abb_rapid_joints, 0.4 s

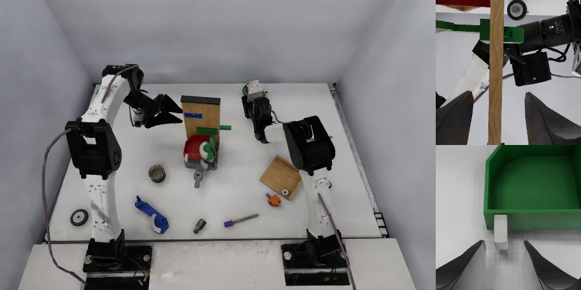R joints 17 137 81 41 8 -8, 606 -154 37, 96 13 -25, 18 -97 18, 28. L joints -5 131 123 -85 45 -90, 422 125 183, -8 -71 -70, 100 -8 -4, 40. Camera -109 9 852, 53 -2 -85, -2 -100 1
T_ROB_R: MoveAbsJ [16.9,136.8,80.8,41.1,8.5,-8.4], vmax, fine, tool0;
T_ROB_R: g_MoveTo 27.8;
T_ROB_L: MoveAbsJ [-5.3,130.5,123.3,-85.0,45.1,-90.5], vmax, fine, tool0;
T_ROB_L: g_MoveTo 40.0;

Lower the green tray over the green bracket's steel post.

T_ROB_R: MoveAbsJ [16.5,139.5,85.2,38.9,7.0,-8.0], vmax, fine, tool0;
T_ROB_R: g_MoveTo 28.0;
T_ROB_L: g_MoveTo 39.8;
